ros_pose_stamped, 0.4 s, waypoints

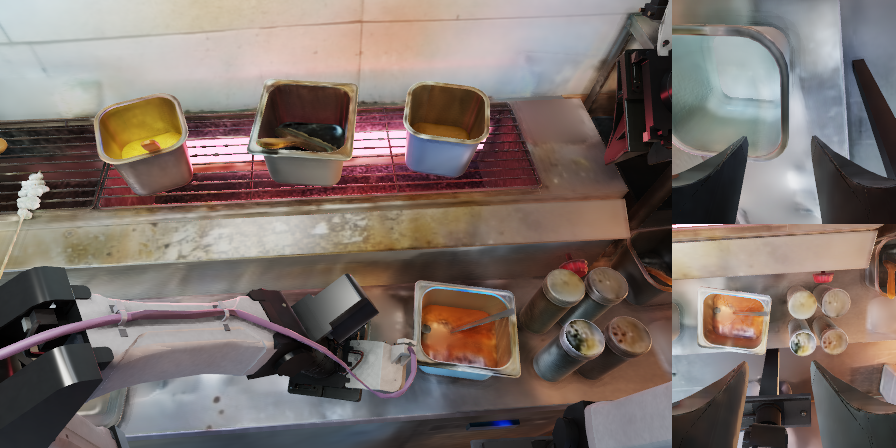R 282 -333 464, 50 -3 -87, -4 -100 2, 46. L 158 31 143, 10 -33 -94, -97 18 -17, 47. Camera -63 19 850, 56 -3 -83, -5 -100 0
right_pose: {position: {x: 0.2824, y: -0.3331, z: 0.4636}, orientation: {x: 0.966, y: -0.016, z: 0.258, w: 0.013}}
right_gripper: {position: 0.0461}
left_pose: {position: {x: 0.1580, y: 0.0309, z: 0.1434}, orientation: {x: 0.619, y: -0.766, z: 0.162, w: 0.063}}
left_gripper: {position: 0.0471}

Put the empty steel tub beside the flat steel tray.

right_pose: {position: {x: 0.2758, y: -0.3297, z: 0.4664}, orientation: {x: 0.964, y: -0.004, z: 0.267, w: 0.009}}
right_gripper: {position: 0.0465}
left_pose: {position: {x: 0.1580, y: 0.0307, z: 0.1435}, orientation: {x: 0.618, y: -0.766, z: 0.163, w: 0.064}}
left_gripper: {position: 0.0469}
